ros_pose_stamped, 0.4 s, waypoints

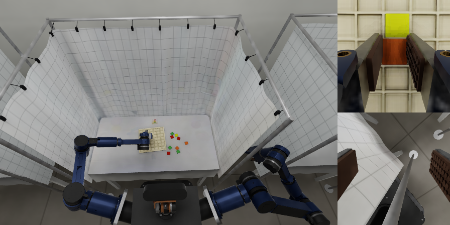R 234 -501 303, 28 1 -96, -64 -74 -20, 63. L 504 139 31, 37 3 -93, 9 -100 0, 22. Camera -118 -6 1337, 55 -2 -83, -4 -100 0
right_pose: {position: {x: 0.2339, y: -0.5013, z: 0.3027}, orientation: {x: -0.924, y: 0.355, z: -0.132, w: 0.056}}
right_gripper: {position: 0.0628}
left_pose: {position: {x: 0.5035, y: 0.1388, z: 0.0308}, orientation: {x: -0.981, y: -0.044, z: -0.191, w: 0.007}}
left_gripper: {position: 0.0217}

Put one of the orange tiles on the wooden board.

right_pose: {position: {x: 0.2339, y: -0.5011, z: 0.3028}, orientation: {x: -0.924, y: 0.355, z: -0.132, w: 0.056}}
right_gripper: {position: 0.0635}
left_pose: {position: {x: 0.5028, y: 0.1375, z: 0.0260}, orientation: {x: -0.981, y: -0.042, z: -0.189, w: 0.008}}
left_gripper: {position: 0.0109}
